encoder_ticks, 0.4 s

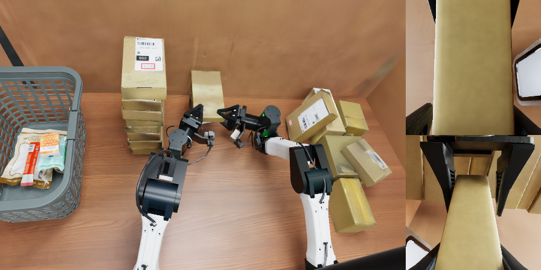R joints 8 148 98 57 -67 -91, 555 -15 140, 24 97 7, -15 -3 99, 38. L joints -14 133 67 72 15 95, 560 58 149, 87 -49 12, 15 3 -99, 55. Camera -17 198 921, 52 -16 -84, -9 -99 13
2138,3735,3162,2701,1283,1011,38,1888,3566,2812,2870,2213,3130,55

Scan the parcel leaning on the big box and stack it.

2138,3731,3159,2704,1285,1012,0,1887,3572,2822,2866,2212,3131,16
